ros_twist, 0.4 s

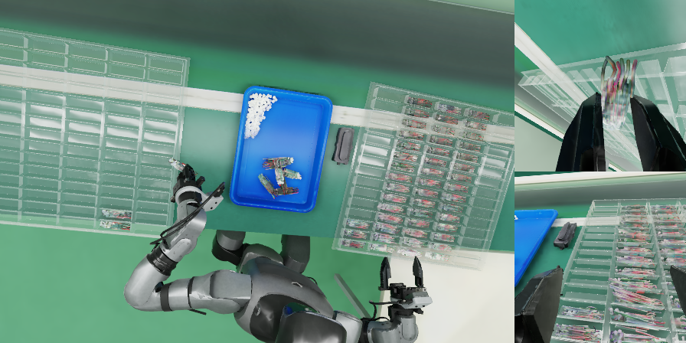R 167 -285 172, 90 35 -27, 34 -94 -7, 80. L 167 322 90, 41 33 -85, -91 24 -34, 20. Camera 341 302 991, -12 -17 -98, 39 -91 11

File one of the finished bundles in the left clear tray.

right_twist: {linear: {x: 0.000, y: 0.000, z: 0.000}, angular: {x: 0.00, y: 0.00, z: 0.00}}
right_gripper: {position: 0.080}
left_twist: {linear: {x: -0.230, y: 0.134, z: -0.015}, angular: {x: 0.02, y: 0.48, z: 1.02}}
left_gripper: {position: 0.000}
